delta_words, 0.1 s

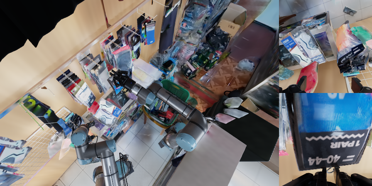R -179 799 535, -83 -23 51, -53 2 -85, 18. L -401 1075 250, -24 88 42, -86 1 -51, 88. Camera 1501, 0 90 44, 100 0 0

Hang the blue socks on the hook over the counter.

R left 43 up 19 away 17 tipaway 1 tipleft 1 close 18
